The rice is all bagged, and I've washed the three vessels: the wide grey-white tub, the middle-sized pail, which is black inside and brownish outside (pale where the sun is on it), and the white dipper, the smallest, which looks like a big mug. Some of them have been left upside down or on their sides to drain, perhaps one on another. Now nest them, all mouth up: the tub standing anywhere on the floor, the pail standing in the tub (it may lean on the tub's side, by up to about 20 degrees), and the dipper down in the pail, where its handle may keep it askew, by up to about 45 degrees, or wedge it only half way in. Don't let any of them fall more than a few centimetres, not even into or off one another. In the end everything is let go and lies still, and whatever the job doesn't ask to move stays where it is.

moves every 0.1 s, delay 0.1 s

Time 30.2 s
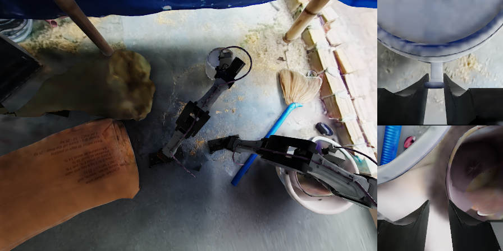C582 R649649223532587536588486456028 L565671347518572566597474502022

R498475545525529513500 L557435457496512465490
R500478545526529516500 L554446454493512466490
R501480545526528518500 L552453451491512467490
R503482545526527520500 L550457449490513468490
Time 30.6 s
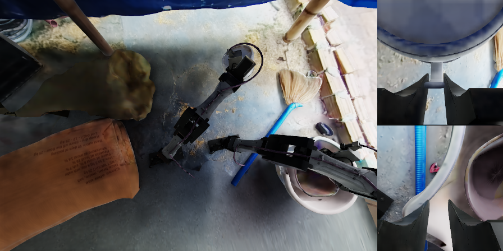C582 R647644236531582548573511433028 L583659338548563561582444493022

R504483545527526521500 L548457448490513468490
R506483543527525522500 L545456448490514468490
R507483542527524523500 L543456447490514468490
R509483541527523524500 L539459446490515469490
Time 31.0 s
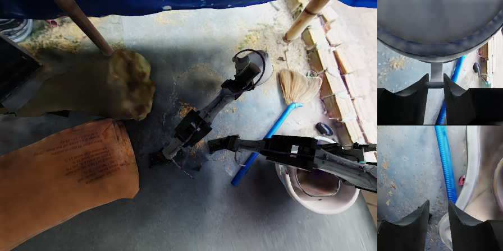C582 R648641249527575560549543424028 L599653328572548550560420490022

R509483540528522525500 L536462445489515470490
R509483538528521525500 L532465444489516470490
R508483537528519526500 L529467445489516471490
R506484533526516524500 L526474444488517473490
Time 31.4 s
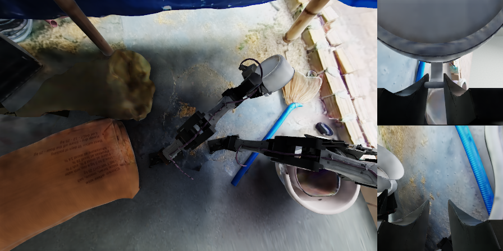C582 R650638259524564573519571432028 L613645315590522537528405487022

R504487530524514523500 L524482444487517474490
R501489525521512521500 L523491445486518476490
R499489523519510519500 L523503446485519480490
R499490516513507513500 L523505447485519482490
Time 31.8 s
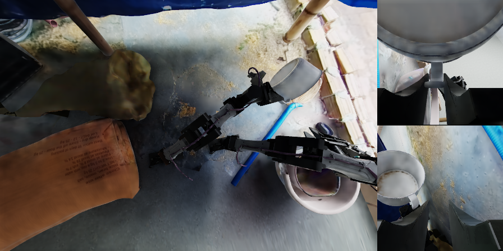C582 R651635266522553582494584447028 L622636300597490521493401489022

R499491512508504508500 L522499447486519481490
R499492508504501503500 L521490451487518482490
R499494506 L521480455489517483490
R499495505 L519470461491514484490
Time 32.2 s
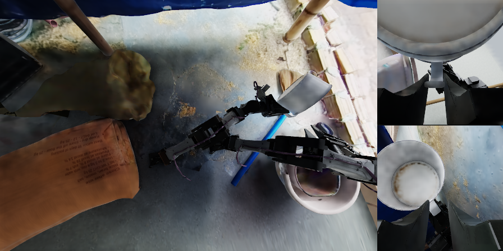C582 R651634268522550584486586452028 L630638285596472507472404503022

R499495505 L516465465493513485490
R499496504 L509472477495509490490
R499496503 L503481487497505494490
R499497501 L499488494498503497490
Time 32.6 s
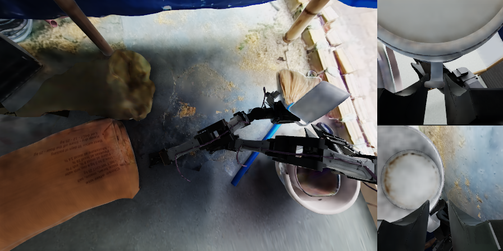C582 R651634269521549584486587453028 L635631276592462499462408511022

R499498500 L498490497499502497490
R499498500 L498489497
R500498500 L498489497
R500498500 L498490497
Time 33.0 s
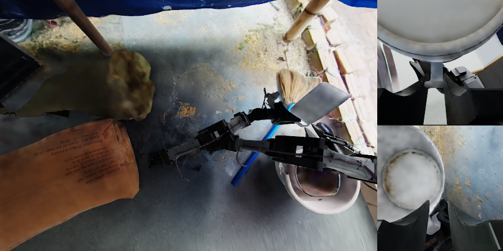C582 R651634269521549585486587453028 L635631276592461498461409512022

R500498500 L498492498
L499495499
L499495499
L499495499
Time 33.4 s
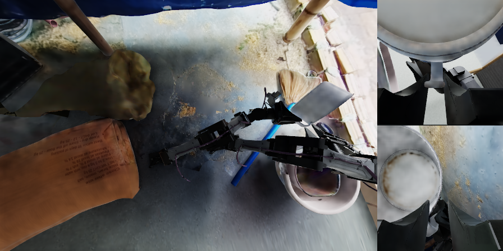C582 R651634269521549585486587453028 L635630276592460498461409512022

L499497499
L499497499
L499497499
L499497500
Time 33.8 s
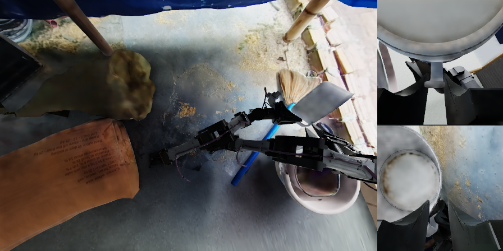C582 R651633269521549584487587453028 L635630276592460498460409512022

L499497500
L499497499
L499497499
L499497500
L499498500
L499498500
L500498499
R502506510500500500520 L500498499
R504512519500500500520 L500498500
R502517527501501503511 L499498500
R501521528502502508500
